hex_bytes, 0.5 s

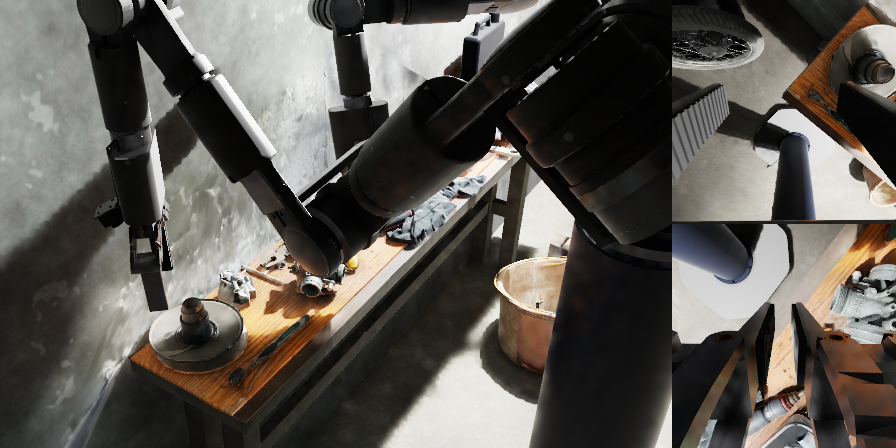R 56 661 1009, 13 96 -24, -99 11 -8, 12. L -211 556 709, 5 100 -6, -12 6 99, 74. Camera 774, 0 55 84, 100 0 0

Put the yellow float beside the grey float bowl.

7898807F27F480981B9AF800800800800800800033
